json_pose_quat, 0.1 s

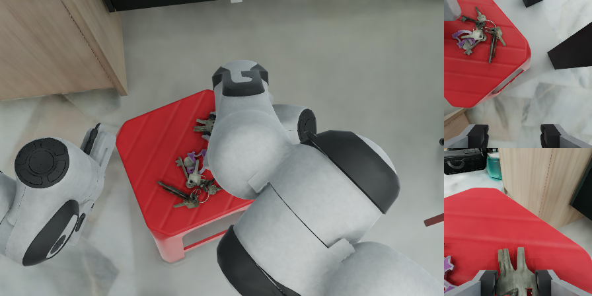R 499 35 22, 28 60 -75, 90 -43 -1, 32. L 361 265 198, 0 0 -100, -90 43 0, 43. Camera 210 48 1157, 20 -3 -98, -13 -99 0
{"right": {"position": [0.499, 0.035, 0.022], "rotation": [0.194, -0.793, -0.495, -0.298], "gripper": 0.032}, "left": {"position": [0.361, 0.265, 0.198], "rotation": [0.001, -0.532, 0.846, 0.001], "gripper": 0.043}}

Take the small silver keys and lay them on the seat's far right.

{"right": {"position": [0.502, 0.039, 0.017], "rotation": [0.187, -0.793, -0.500, -0.294], "gripper": 0.026}, "left": {"gripper": 0.044}}
